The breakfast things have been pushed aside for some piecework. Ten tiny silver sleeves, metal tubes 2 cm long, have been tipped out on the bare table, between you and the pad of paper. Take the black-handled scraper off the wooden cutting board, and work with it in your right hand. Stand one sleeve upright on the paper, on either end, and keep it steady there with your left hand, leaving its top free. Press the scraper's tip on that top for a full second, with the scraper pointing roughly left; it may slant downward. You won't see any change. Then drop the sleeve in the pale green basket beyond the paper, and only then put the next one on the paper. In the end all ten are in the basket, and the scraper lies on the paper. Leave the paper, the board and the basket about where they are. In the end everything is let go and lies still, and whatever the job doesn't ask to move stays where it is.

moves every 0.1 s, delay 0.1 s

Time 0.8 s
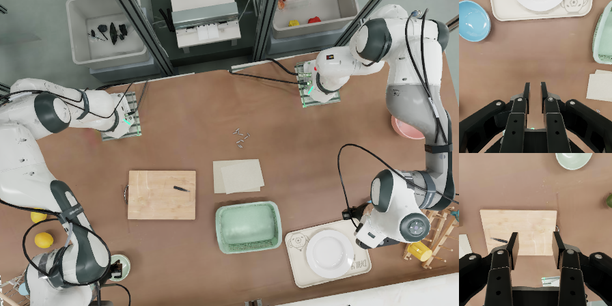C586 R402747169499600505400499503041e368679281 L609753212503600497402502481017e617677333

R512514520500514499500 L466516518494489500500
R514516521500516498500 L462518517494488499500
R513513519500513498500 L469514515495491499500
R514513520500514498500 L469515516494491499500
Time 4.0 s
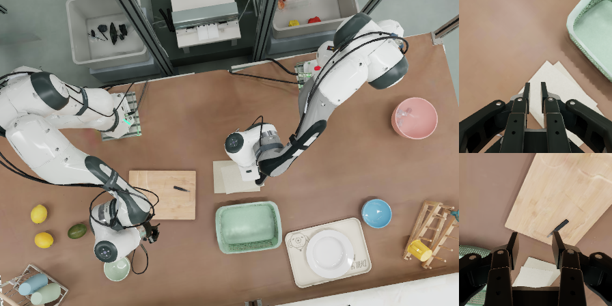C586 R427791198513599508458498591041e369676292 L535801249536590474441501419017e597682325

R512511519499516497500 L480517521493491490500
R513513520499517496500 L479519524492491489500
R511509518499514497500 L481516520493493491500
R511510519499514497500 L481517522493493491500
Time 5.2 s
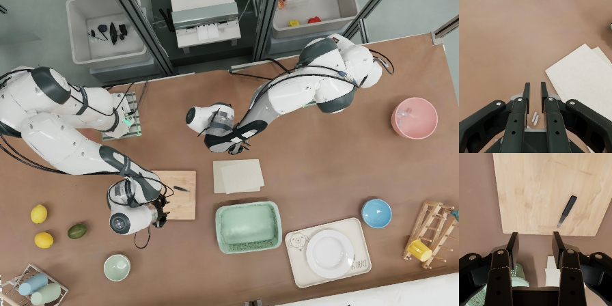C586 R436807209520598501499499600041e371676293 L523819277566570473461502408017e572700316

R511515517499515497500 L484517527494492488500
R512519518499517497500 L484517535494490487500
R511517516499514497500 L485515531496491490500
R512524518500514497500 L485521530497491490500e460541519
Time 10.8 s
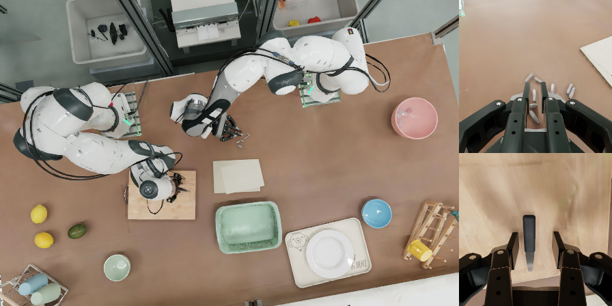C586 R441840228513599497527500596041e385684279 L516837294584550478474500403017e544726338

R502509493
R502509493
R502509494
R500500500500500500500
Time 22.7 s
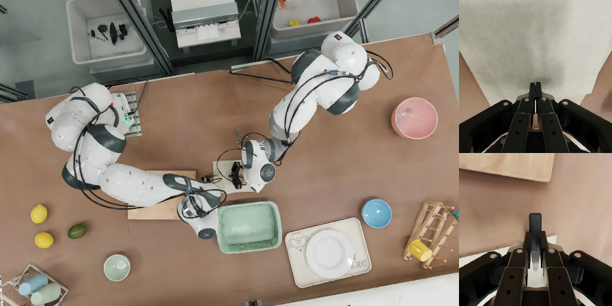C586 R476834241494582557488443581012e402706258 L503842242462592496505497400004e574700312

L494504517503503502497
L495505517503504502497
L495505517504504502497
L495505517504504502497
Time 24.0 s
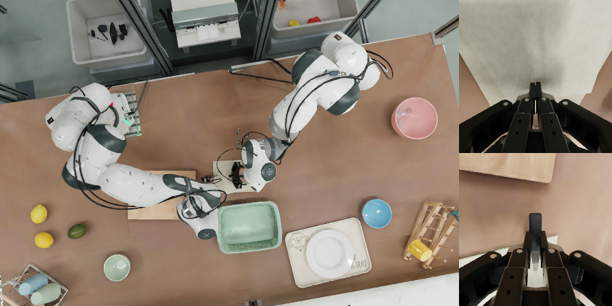C586 R477834240494582557487443581012e402707257 L503842242461592495505496400004e574700312

R531497499 L495505517504503501497
R525499499 L494505517504503501497
R522500499 L494505517504503501497
R519501498 L495505517504503501497
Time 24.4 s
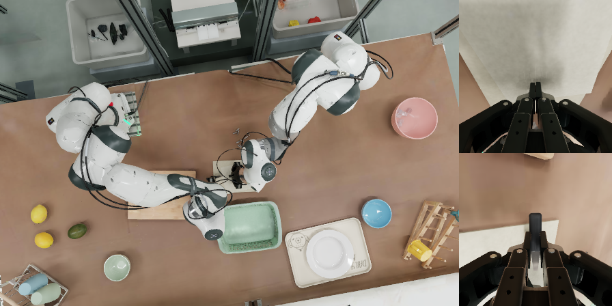C586 R484832240494582557487443581012e405709257 L503842242461592495505496400004e574700312

R518500498 L495505517504503501497
R516500498 L495505517504503501497
R513502499 L495505517504503501497
R511504500 L494505517504503501497
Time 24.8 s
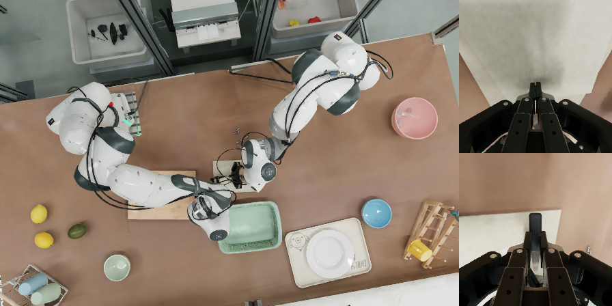C586 R488832239494582557487443581012e407712256 L503842242461592495505496400004e574700312

R507506500 L495505517504503501497
R504506501 L495505517504503501497
R502507501 L495505517504503501497
R501507501 L494505517504503501497
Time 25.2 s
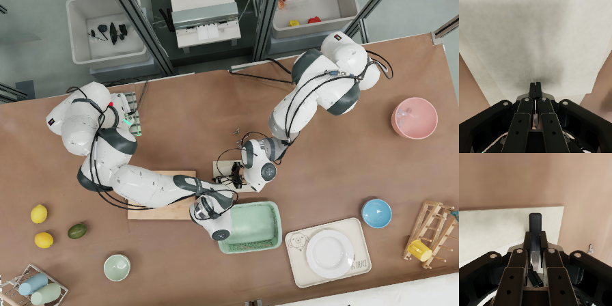C586 R489834240494582557487442581012e408713256 L503842242461592495505496400004e574700312

R502505500 L494505517504503501497
R502503499 L495505517504503501497
R503502499 L495505517504503501497
R503501498 L494505517504503501497
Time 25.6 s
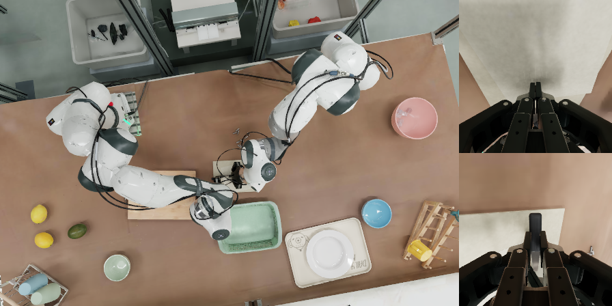C586 R489835240493581558487442580012e408714256 L503842242461592495505496400004e574700312

R503501498 L494505517504503501497
R503501498 L495505517504503501497
R503501499 L495505517504503501497
R503502499 L494505517504503501497
R502502500 L494505517504503501497
R502502500 L494505517504503501497
R501501500 L494505517504503501497
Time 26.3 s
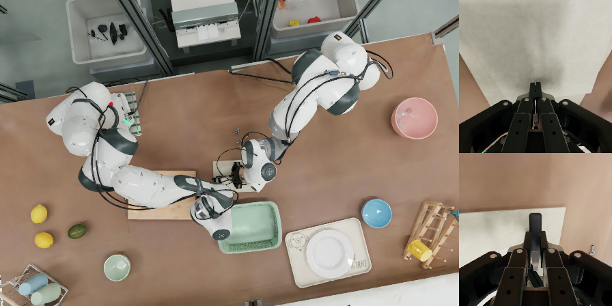C586 R489835240494582557488443581012e409714256 L503842242461592495505496400004e574700312

L494505517504503501497
L494505517504503501497
R500502500 L494505517504503501497
R501504500 L494505517504503501497
R501506500 L494505517504503501497
R502507500 L494505517504503501497
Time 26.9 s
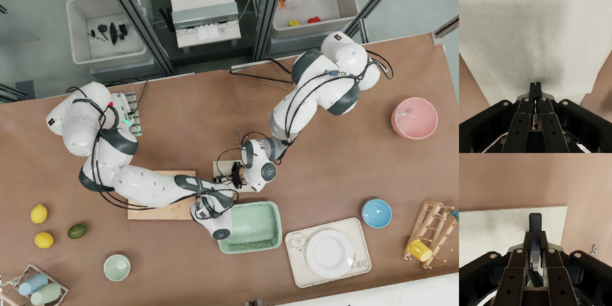C586 R489836240494582557488443581012e409715256 L504842242461592495505496400004e574700312

R502505500 L494505517504503501497
R501503500 L495505517504503501497
R501502500 L494505517504503501497
R501502500 L494505517504503501497
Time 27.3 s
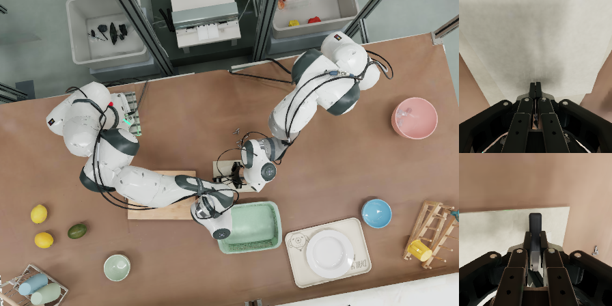C586 R489837240494582557488443581012e409715255 L504842242461592495505496400004e574700312

R501502500 L494505517504503501497
R501502500 L494505517504503501497
R501502500 L494505517504503501497
R501502500 L494505517504503501497
R501502500 L494505517504503501497
L494505517504503501497
L494505517504503501497
R500501500 L494505517504503501497
R498502500 L494505517504503501497
R498502500 L494505517504503501497
R498502500 L494505517504503501497
R498502500 L494505517504503501497
R498502500 L494505517504503501497
R498502500 L494505517504503501497
R499501500 L494505517504503501497
R499501500 L494505517504503501497
R499501500 L494505517504503501497
R499501500 L494505517504503501497
L494505517504503501497
L494505517504503501497
L494505517504503501497
L494505517504503501497
L494505517504503501497
L494505517504503501497
L494505517504503501497
L494505517504503501497
L494505517504503501497
R494493499 L494502517504503501497
R489486498 L494499517504503501497
R475483497 L497487516504507498497
R460480495 L501475516504511495497
R458480496 L501473516505511495497
R453479498 L504465506505512493497
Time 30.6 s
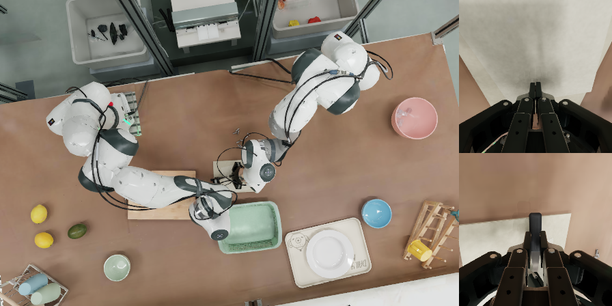C586 R484837237493582557489443581012e407713255 L505840241465594496499496400004e575699313

R451479502 L505459497504514491497
R452480505 L506458491504515490497
R450481506 L505459482503515489497
R450481506 L505463477503515489497
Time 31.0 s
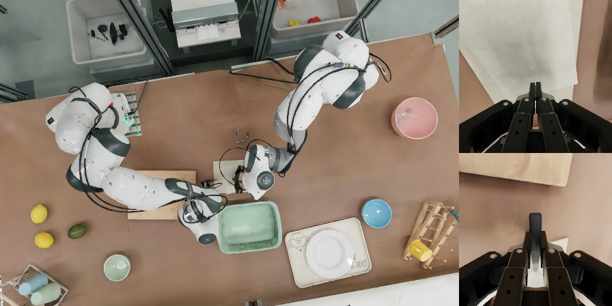C586 R472836235493582557489443581012e402708256 L509831236473596500486496401004e576697315

R450481506 L506467475502515488497
R450481506 L506470473501515487497
R449481506 L507473470500516486497
R451481506 L507476469500515486497
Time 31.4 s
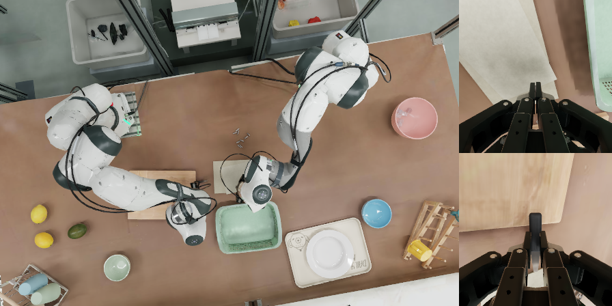C586 R459835234492582557489443581012e397702257 L513822226483599501471496404004e577698314

R450481507 L507479465499516485497
R450482507 L508482461498517485497
R452482507 L508484460498517485497
R464483508 L508489457497516486497
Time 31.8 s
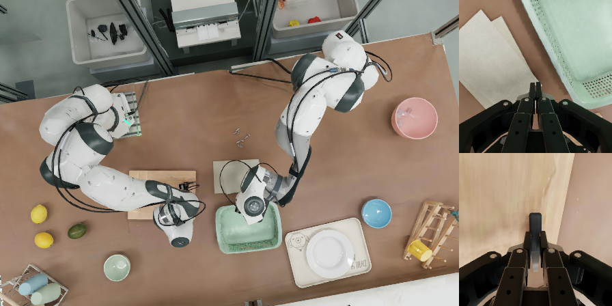C586 R447834233493582557489442581012e392698259 L515817215495600498458496409004e574702310

R477484509 L509492454497516486497
R488485510 L510495452497516486497
R493486510 L508496465499512488497
R494486509 L507503465498512488497
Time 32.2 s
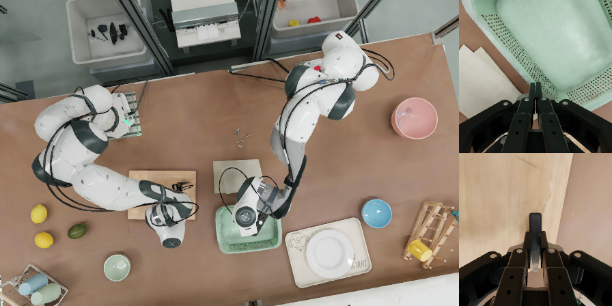C586 R442834233493582557489442581012e389695261 L517816202504600493445496417004e571709305

R495487508 L508509464496514487497
R497489506 L508511465496514487497
R499492504 L507520469495514487497
R501497501 L506528472494513488497
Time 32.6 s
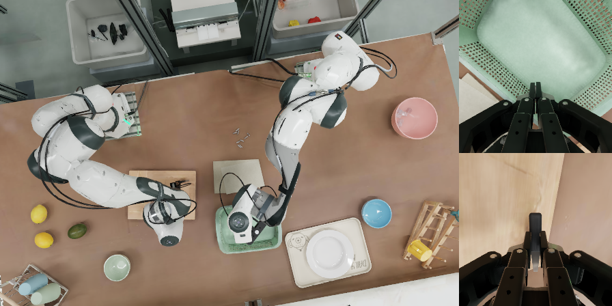C586 R441831235493582557488443581012e388693263 L518820194510599488436497424004e568717301

L505525478495511490497
R503503499 L504515485497507492497
R503503499 L504503490498504494497
R504503500 L503479500500503497514
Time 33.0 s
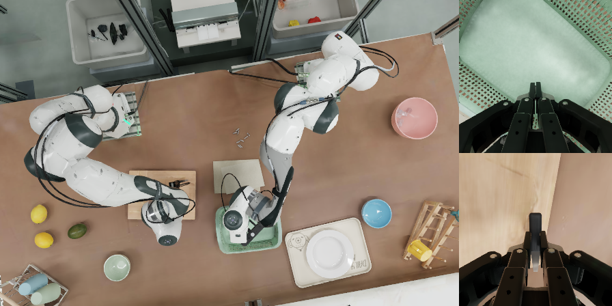C586 R440830235493582556487443581012e387692264 L518830189515597482428498430004e566724299

R504503500 L502461508502504499513
R503503499 L502452515503504500512
R502503499 L502454531506503500500
R502503498 L502462547508503501500
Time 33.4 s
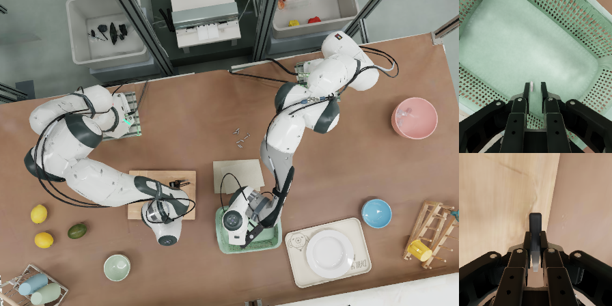C586 R440830235494582557488443581012e387692264 L516822188512597480426496433017e567721300

R502501498 L502470559509503501500
R502500498 L502478566510504502500
R502499497 L502483568509504502500
R502499498 L502486568508504503500
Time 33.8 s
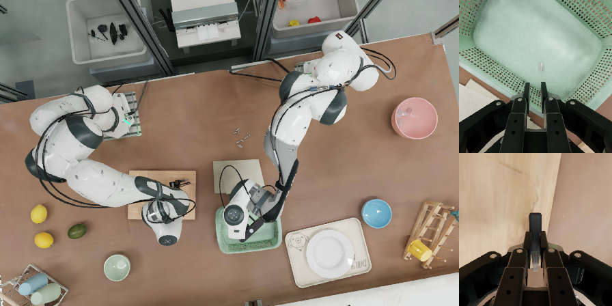C586 R441831235494582557488443581012e387693263 L515817201510598485425498434017e569711306

L503488554507503502500
L505490554506502502500
L507492555505502502500
L507493559505502502500e526464523
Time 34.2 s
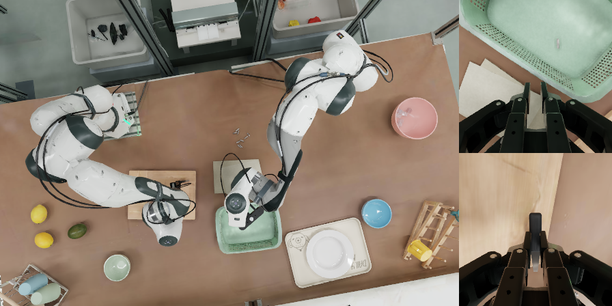C586 R441831235494582557488443581012e388693263 L515816213507599489423499436017e572703312

L506492551505502502500e523470518
L508491552504501501500
L510490552503501500500
L512491557503500500500
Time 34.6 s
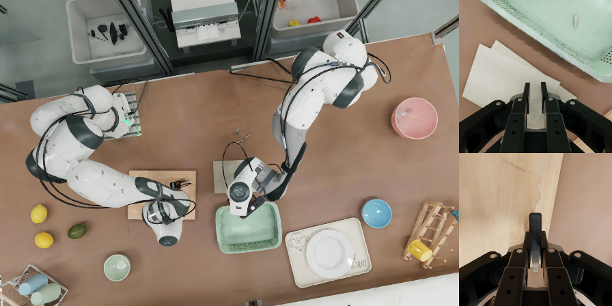C586 R441831235494582557488443581012e388693263 L515818224505600492422499438017e575697316

L510491548
L510491550502500499500
L511491552502501499500
L511492556
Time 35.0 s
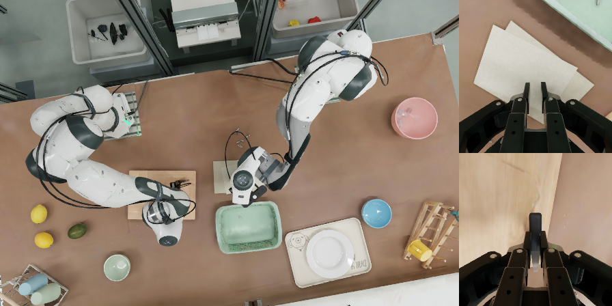C586 R441830235494582557488443581012e388693263 L517819237503600495422499438017e579692321

L510490546501501499500
L511490548501501499500
L512490549501501500500
L512491554
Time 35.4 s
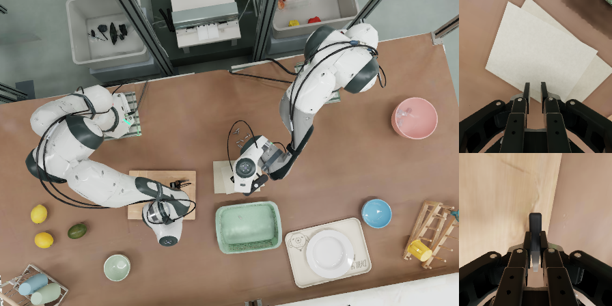C586 R441830235494582557488443581012e388693263 L518820248502600496421499438017e582688325

L511490545
L511490547500502498500
L511491549499502497500
L511492553498502497500
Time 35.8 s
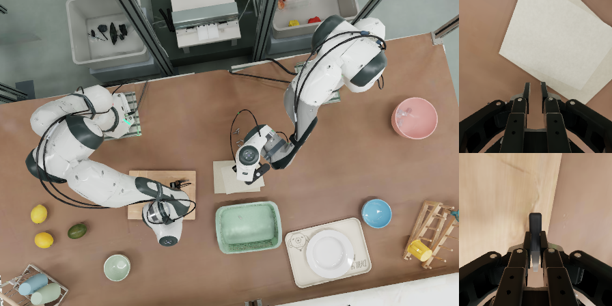C586 R441830235494582557488443581012e388693263 L520821259501600497421499438017e586685330

L509491544498502497500
L509494544493502494500
L510496544487503490500
L508496540487502490500
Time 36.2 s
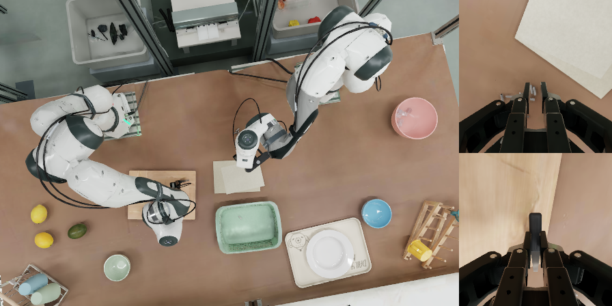C586 R441830235494582557488443581012e388693263 L522823271505600493420500440017e589682334

L505498539485503489500
L505498534483503488500
L507499528480503486500
L507499525478502484500
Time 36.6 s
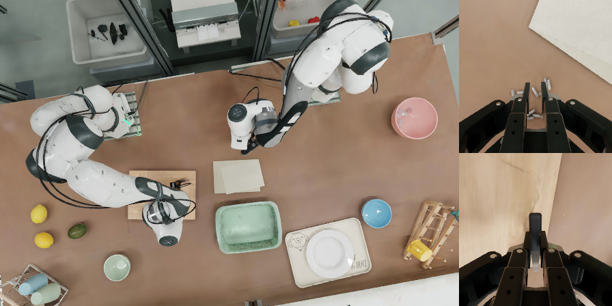C586 R441830235494582557488443581012e388693263 L522826284516596476418499442017e588682339

L506500520477502483500
L504502515475502482500
L501504510474502483500
L497504506473502483500
